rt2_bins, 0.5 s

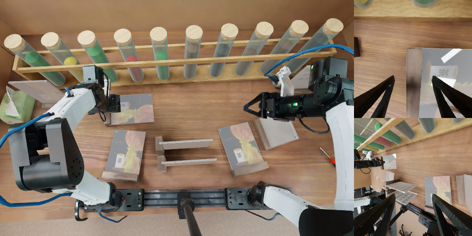R 261 -213 237, 24 54 -81, 6 -84 -54, 72. L 351 305 44, 20 14 -97, 12 -99 -12, 72. Camera 62 27 786, 31 -1 -95, -2 -100 0

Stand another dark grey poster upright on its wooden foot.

0 131 149 123 180 123 107 59 128 128 128 128 127 127 231
